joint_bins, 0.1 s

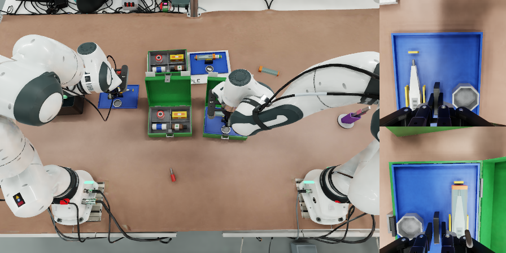R joints 52 13 0 -139 -2 151 -30, 290 -136 65, -1 -2 -100, 100 -9 -1, 17. L joints -57 21 36 -142 -31 157 96, 446 399 26, 0 0 -100, -100 1 0, 9. Camera -99 25 1034, 35 1 -94, 0 -100 -1

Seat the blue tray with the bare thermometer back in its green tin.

128 128 128 128 128 128 128 59 127 127 130 128 130 127 127 0
